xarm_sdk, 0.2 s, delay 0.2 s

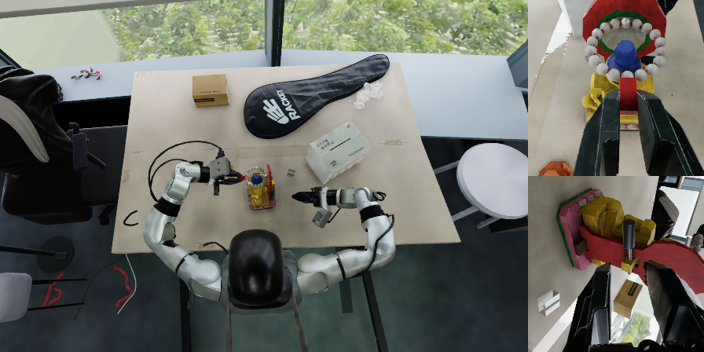R 241 -133 136, 18 85 -49, 0 50 87, 25. L 301 49 189, 4 -86 -51, -100 -5 0, 12. Camera 3 -15 1039, 33 -2 -94, -6 -100 0
right.set_servo_cartesian([240.8, -132.5, 136.3, 119.5, 5.2, 171.2])
right.set_gripper_position(257)
left.set_servo_cartesian([300.7, 49.0, 189.1, 179.5, -59.1, -87.0])
left.set_gripper_position(121)

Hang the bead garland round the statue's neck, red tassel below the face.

right.set_servo_cartesian([241.0, -132.4, 136.3, 119.5, 5.2, 171.3])
right.set_gripper_position(273)
left.set_servo_cartesian([300.2, 47.9, 156.2, 179.6, -59.1, -86.9])
left.set_gripper_position(0)
